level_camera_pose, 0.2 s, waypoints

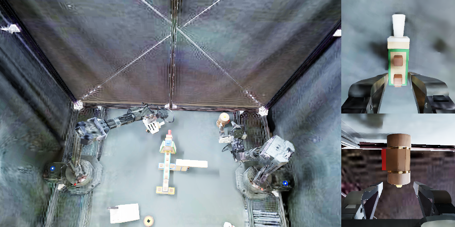R 345 1143 494, -15 17 97, -99 1 -15, 60. L -103 1218 502, -1 100 0, 47 1 -88, 31. Camera 1246, 2 90 44, 100 -2 0
R586786374485517597401501485060 L474805375499600500547501412031

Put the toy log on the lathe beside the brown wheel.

R586786376485517597401500485061 L474805375499600500547501412000
